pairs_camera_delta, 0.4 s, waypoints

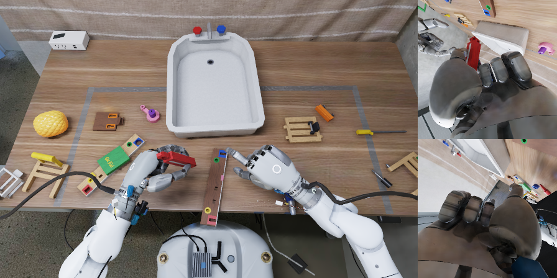R 71 56 733, -54 -26 80, 37 78 50, 55, tips -55 -130 235, -52 -196 236, -20 -142 134, 1 -143 131, 21 -149 123. L -57 59 719, 83 -2 55, -24 -91 34, 17, tips -62 152 217, -63 179 218, -32 149 122, -11 151 120, 9 156 112. Camera 845, -1 -46 -89

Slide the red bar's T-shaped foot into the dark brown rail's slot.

R: position x=-9 y=+6 z=+10 rotation rx=-3.1 ry=+4.2 rz=-9.2 grip=+3 | L: position x=-37 y=+20 z=+8 rotation rx=-2.9 ry=-6.8 rz=+7.4 grip=-17 thumb thumb_x=+0 thumb_y=+0 thumb_z=+0 index index_x=+0 index_y=+0 index_z=+0
